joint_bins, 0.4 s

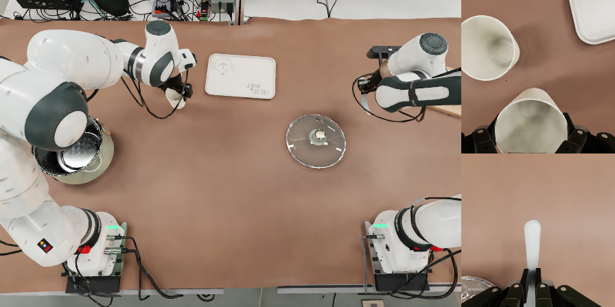R joints 15 -1 -8 -148 -7 162 15, 501 -459 145, 25 0 -97, -1 -100 0, 12. L joints -42 22 14 -121 -6 142 -4, 514 270 89, 1 2 -100, -35 -94 -2, 77. Camera -93 68 1033, 36 -1 -93, -1 -100 1

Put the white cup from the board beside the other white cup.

148 128 152 133 121 128 142 0 129 136 126 128 125 136 130 106
